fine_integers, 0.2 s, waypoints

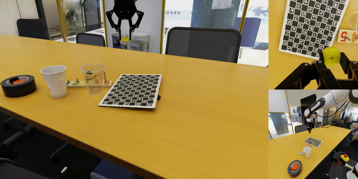R 642 -71 207, 0 3 -100, -42 91 2, 35. Camera -6 -369 332, 83 34 -44, 37 -93 -1
64172,-7093,20667,-6798,30571,372,3508

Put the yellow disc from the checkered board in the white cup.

59174,-1460,25758,-6808,30665,-22,0
